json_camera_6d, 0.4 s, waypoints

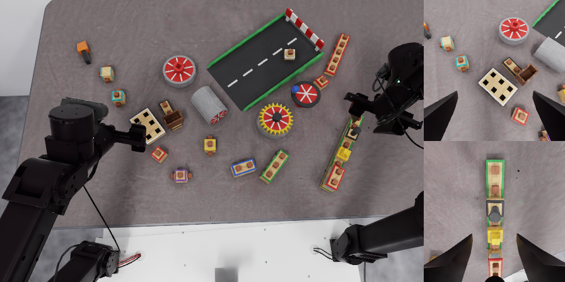R 390 -40 691, 1 37 93, 87 45 -19, 53. L -209 -42 615, 13 -43 89, 98 17 -6, 91. Camera 765, 0 -30 -95
{"right": {"position": [0.390, -0.040, 0.691], "rotation": [0.488, -0.814, 0.317, 0.873, 0.449, -0.191], "gripper": 0.053}, "left": {"position": [-0.209, -0.042, 0.615], "rotation": [0.130, -0.885, -0.446, 0.983, 0.172, -0.056], "gripper": 0.091}}

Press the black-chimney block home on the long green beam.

{"right": {"position": [0.396, -0.027, 0.725], "rotation": [0.481, -0.723, 0.496, 0.869, 0.470, -0.157], "gripper": 0.053}, "left": {"position": [-0.209, -0.042, 0.615], "rotation": [0.128, -0.886, -0.446, 0.984, 0.170, -0.055], "gripper": 0.091}}
